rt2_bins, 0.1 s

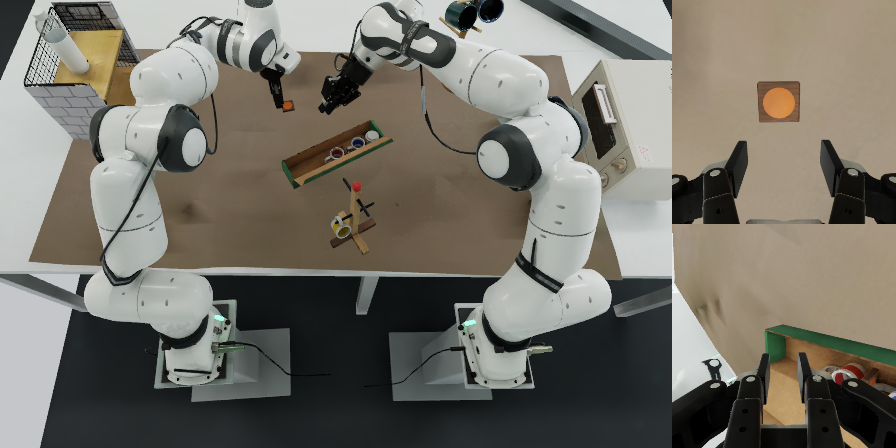R 551 57 162, -36 61 -71, 33 -62 -71, 26. L 679 215 54, -1 0 -100, -97 -25 1, 60. Camera -203 21 1079, 40 0 -92, 1 -100 0

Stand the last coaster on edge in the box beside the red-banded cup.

0 127 128 129 127 130 125 180 128 128 127 128 128 128 81
